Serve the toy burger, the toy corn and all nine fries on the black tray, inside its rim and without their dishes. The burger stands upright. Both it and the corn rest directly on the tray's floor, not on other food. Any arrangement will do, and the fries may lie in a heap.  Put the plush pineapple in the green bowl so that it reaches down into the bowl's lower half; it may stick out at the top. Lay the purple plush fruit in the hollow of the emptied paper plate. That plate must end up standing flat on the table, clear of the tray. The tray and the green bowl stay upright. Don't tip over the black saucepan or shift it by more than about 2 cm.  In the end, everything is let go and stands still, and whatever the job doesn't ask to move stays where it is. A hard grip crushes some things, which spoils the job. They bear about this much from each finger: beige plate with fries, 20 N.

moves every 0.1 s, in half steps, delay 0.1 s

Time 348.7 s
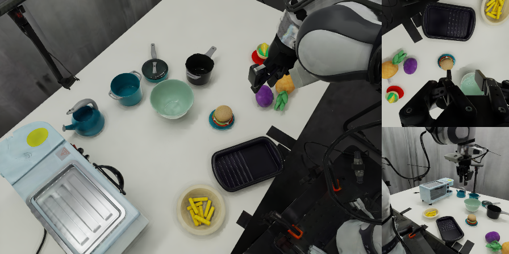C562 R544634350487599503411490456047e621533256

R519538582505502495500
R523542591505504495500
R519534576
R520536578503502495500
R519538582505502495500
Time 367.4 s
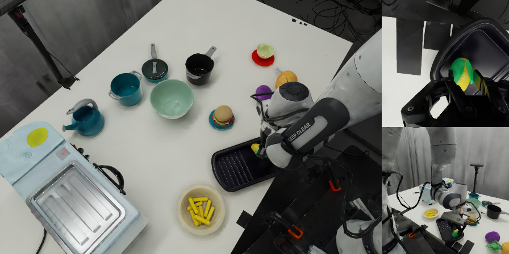C562 R563716338502600496451497413044e591549300

R499496502
R497494505
R497494505
R497492505
R497492505
R497492505
R497492505
R497494505
R499494502
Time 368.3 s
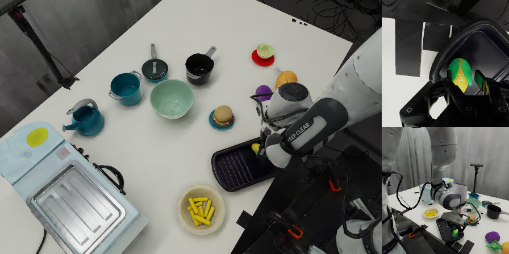C562 R563716337502600495451497413046e591550300

R499494502
R500494500
R497458505500498502506
R494420510500498502506
R470394536502494501500
R449380560503490503500
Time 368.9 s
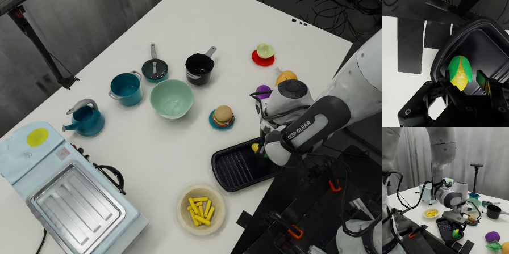C562 R562713339503600495451497413052e592548298

R437394570505488503500
R437418570503486503500
R441442567503486503500
R462468545500488502500
R460476547500488502500
